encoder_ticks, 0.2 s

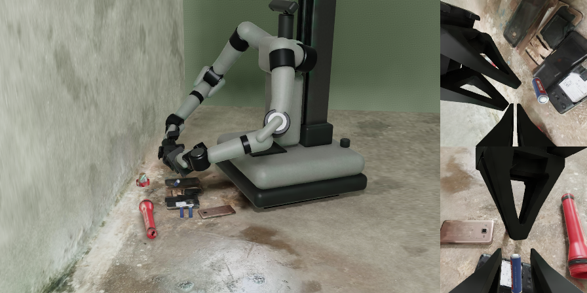R joints -29 33 -55 -73 20 -15 -49, 435 14 162, -1 89 -46, 100 2 1, 27. L joints -16 26 -21 -75 -46 -64 -46, 437 46 169, 0 -78 -63, -44 56 -70, 3. Camera 839 1715 882, -30 -89 -34, -95 32 0
1722,2419,1425,1213,2279,1881,1490,27,1867,2340,1808,1196,1528,1322,1520,3

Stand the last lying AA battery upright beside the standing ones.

1722,2429,1422,1210,2281,1888,1496,30,1865,2340,1806,1195,1533,1323,1513,4
